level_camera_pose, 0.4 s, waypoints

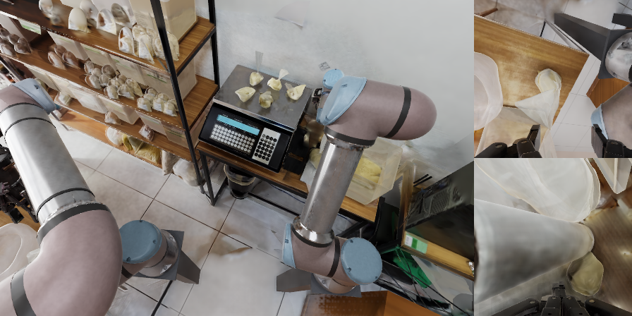R 486 944 787, 40 87 30, -71 50 -49, 0. L -534 685 187, 17 84 -52, 97 -22 -4, 60. Camera 1058, 2 88 48, 100 -2 0
R621736447540587530429550451000 L367671297517584448597478496060

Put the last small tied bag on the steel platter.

R622741447540587530429550451000 L366671297517584448597478496060
